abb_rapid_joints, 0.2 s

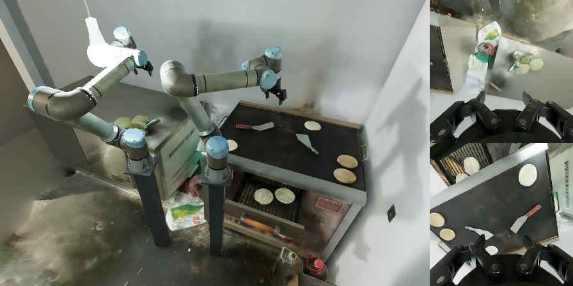R joints 23 -115 113 -104 -81 -26, 313 -509 482, 25 -16 -95, 62 79 3, 88. L joints 73 -126 112 -104 -82 -14, 378 294 563, 48 0 -88, 0 100 0, 87. Camera -919 -368 1116, 77 13 -62, 16 -99 0
T_ROB_R: MoveAbsJ [23.4,-114.6,113.1,-103.9,-80.8,-26.3], vmax, fine, tool0;
T_ROB_R: g_MoveTo 87.6;
T_ROB_L: MoveAbsJ [73.5,-126.0,112.2,-104.3,-82.4,-14.0], vmax, fine, tool0;
T_ROB_L: g_MoveTo 87.2;

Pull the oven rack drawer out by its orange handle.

T_ROB_R: MoveAbsJ [13.3,-108.0,114.7,-108.2,-86.0,-18.2], vmax, fine, tool0;
